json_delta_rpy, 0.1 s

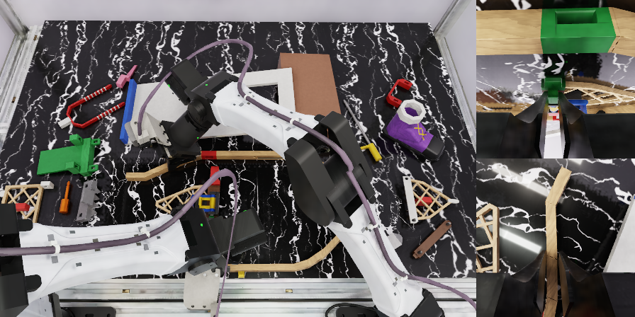R 329 129 25, -31 67 -68, 90 44 3, 13. L 185 34 25, 25 0 -97, 2 100 0, 10. Camera -10 -11 724, 45 -1 -89, 0 -100 1

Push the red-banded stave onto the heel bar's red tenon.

{"right": {"position": {"x": -1.5, "y": -1.5, "z": 0.0}, "grip": 0.00}, "left": {"grip": 0.00}}
